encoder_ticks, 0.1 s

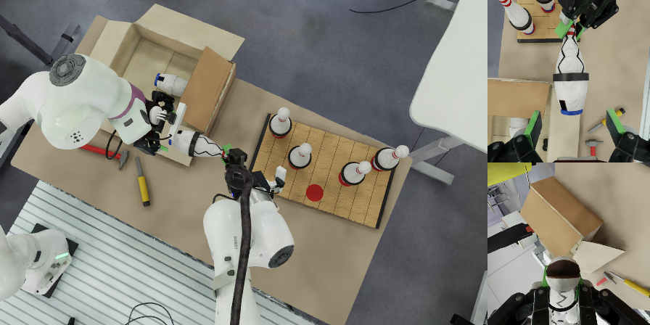R joints 23 -9 13 -131 93 165 17, 526 -47 228, 52 67 -53, -63 -10 -77, 26. L joints -34 -7 7 -106 -18 113 62, 500 93 304, 6 -37 -93, -99 -16 0, 82. Camera 372 -188 1262, 15 9 -99, 44 -90 -1
2314,1948,2196,553,3105,3924,2237,26,1665,1970,2131,839,1838,3332,2751,82

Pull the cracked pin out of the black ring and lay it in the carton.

2316,1951,2193,554,3105,3927,2238,0,1665,1973,2131,841,1839,3333,2748,82
